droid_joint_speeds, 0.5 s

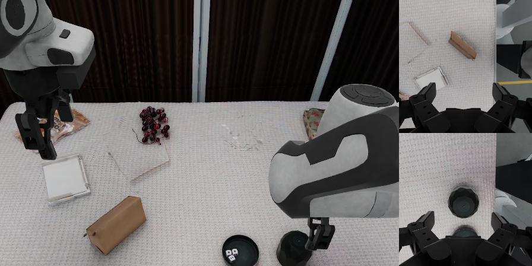R joints 0 -24 11 -174 9 150 48, 292 -211 126, 0 1 -100, -100 2 0, 84. L joints 0 -40 0 -153 -1 111 45, 327 245 318, -2 -2 -100, -100 0 2, 85. Camera -86 9 735, 72 0 -69, 3 -100 3

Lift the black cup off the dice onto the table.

done
